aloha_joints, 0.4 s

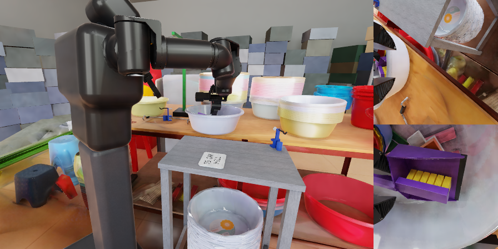R joints -94 -23 113 -65 -9 -5 29, 652 -13 92, 44 48 -76, 56 52 64, 33. L joints -100 69 -82 -136 -28 -48 -65, 348 142 228, 45 -25 -86, 50 87 1, 42. Camera -275 -706 360, 68 68 -28, 71 -71 0
[-1.746, 1.203, -1.433, -2.382, -0.486, -0.837, -1.142, 0.45, -1.633, -0.401, 1.970, -1.138, -0.160, -0.079, 0.506, 0.35]

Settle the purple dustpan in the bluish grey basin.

[-1.746, 1.203, -1.433, -2.382, -0.486, -0.837, -1.142, 0.46, -1.687, -0.485, 1.967, -1.217, -0.168, -0.091, 0.539, 0.35]
